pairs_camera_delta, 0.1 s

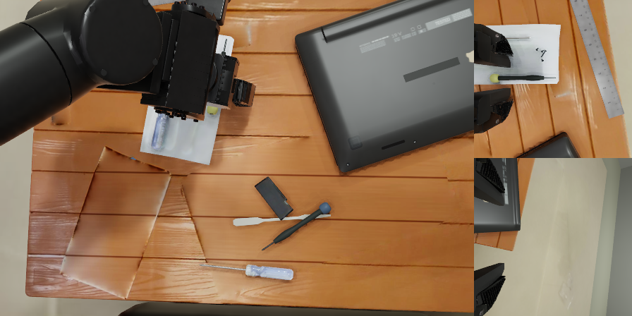R 394 -139 643, -14 -75 64, 97 -24 -8, 82. L -30 -87 831, 9 1 100, 98 19 -9, 33. Camera 836, -7 -10 -99

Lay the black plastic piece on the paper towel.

L: position x=+1 y=+1 z=-24 rotation rx=-0.7 ry=+0.5 rz=-0.7 grip=+1
